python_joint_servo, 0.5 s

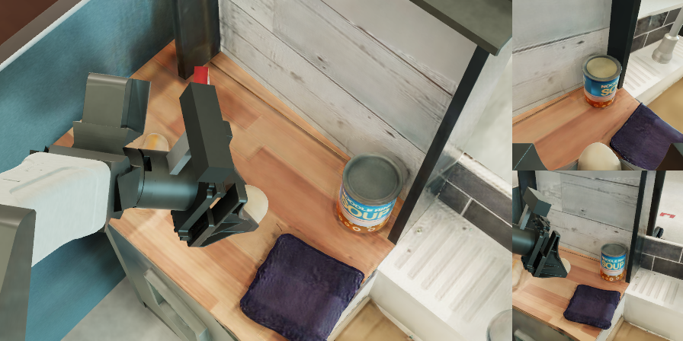R joints 32 97 43 -5 54 50, 337 73 61, 69 -52 -50, -58 -81 5, 41. Camera 104 -155 803, 33 30 -89, 67 -75 0
arm.servo_j([0.563, 1.685, 0.746, -0.083, 0.943, 0.876])
arm.gripper.move(0.041)

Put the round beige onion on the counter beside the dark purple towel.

arm.servo_j([0.687, 1.573, 0.478, 0.195, 0.861, 0.741])
arm.gripper.move(0.000)
